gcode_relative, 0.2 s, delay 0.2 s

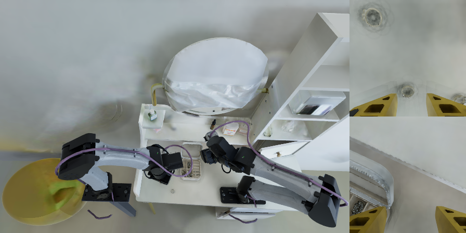R 174 -152 104, 56 26 -79, 42 -91 0, 47. L 61 59 36, 3 -10 -99, -36 -93 8, 28. Camera -191 19 896, 57 -1 -82, 2 -100 3

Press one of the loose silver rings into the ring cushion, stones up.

T1 G91 G1 X-14.7 Y-6.6 Z4.9 A-3.1 B4.6 C4.7 S36.7
T2 G91 G1 X0.0 Y0.0 Z0.0 A-0.1 B0.0 C-0.3 S27.9
